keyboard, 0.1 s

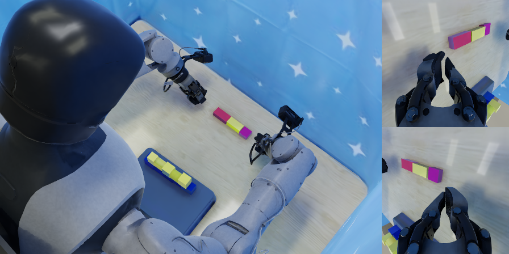R 212 1318 676, -24 77 59, 75 54 -39, 0. L 35 1319 831, 57 79 -23, 51 -56 -65, 0. Camera 1369, 0 88 48, 100 0 0

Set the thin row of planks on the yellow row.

R> a2 r1 L> f1 s1
